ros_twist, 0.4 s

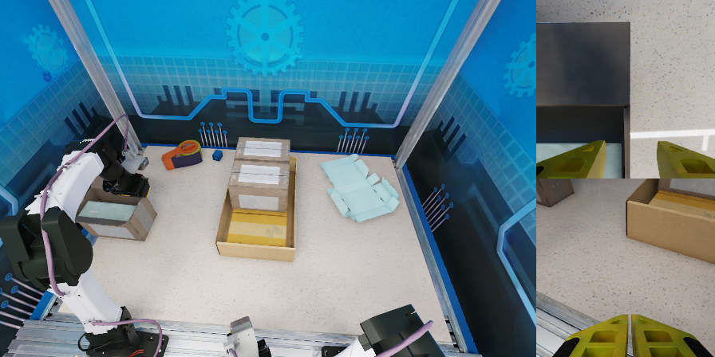R 31 4 137, 82 37 -43, 41 -91 1, 2. L 384 372 163, 24 -2 -97, -6 -100 0, 32. Camera -83 -67 818, 65 4 -76, 6 -100 0

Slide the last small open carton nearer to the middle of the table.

right_twist: {linear: {x: 0.000, y: 0.000, z: 0.000}, angular: {x: 0.00, y: 0.00, z: 0.00}}
right_gripper: {position: 0.001}
left_twist: {linear: {x: -0.003, y: 0.007, z: -0.045}, angular: {x: -0.01, y: 0.00, z: 0.00}}
left_gripper: {position: 0.031}
